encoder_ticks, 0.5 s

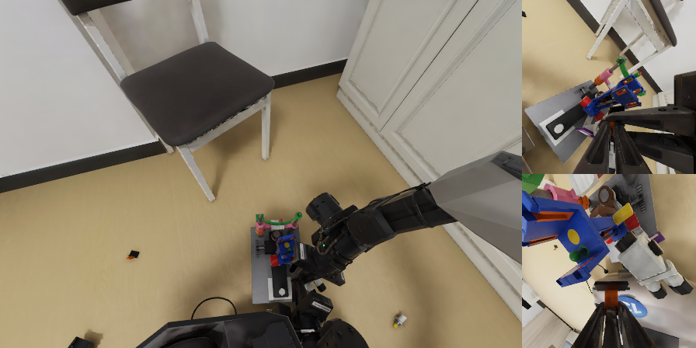R joints 33 128 -75 15 23 44, 250 -45 302, -36 51 -78, -34 -85 -40, 15. L joints -67 148 -59 -62 65 -84, 240 -42 304, 77 -1 -64, 55 -52 66, 4. Camera 230 40 823, 51 0 -86, -1 -100 0
2426,3503,1199,2223,2306,2546,15,1284,3731,1374,1341,2784,1096,4

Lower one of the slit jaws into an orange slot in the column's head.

2425,3500,1203,2217,2304,2545,0,1278,3723,1379,1349,2791,1089,19
